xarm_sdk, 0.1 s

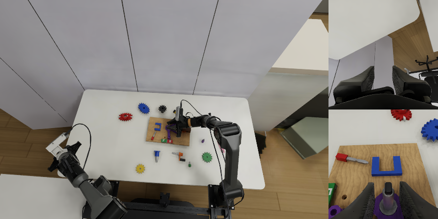R 372 -20 65, 7 87 -48, 100 -9 -2, 28. L 146 488 207, 42 54 -73, -79 62 1, 32. Camera -95 6 1091, 49 0 -87, 3 -100 1
right.set_servo_cartesian([372.3, -20.2, 65.4, -177.7, -61.2, 83.0])
right.set_gripper_position(237)
left.set_servo_cartesian([146.5, 487.9, 206.9, 179.4, 43.0, -128.4])
left.set_gripper_position(272)

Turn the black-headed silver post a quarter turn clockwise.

right.set_servo_cartesian([373.8, -20.9, 63.3, -179.4, -60.5, 84.4])
right.set_gripper_position(0)
left.set_servo_cartesian([146.4, 487.9, 206.9, 179.3, 42.9, -128.5])
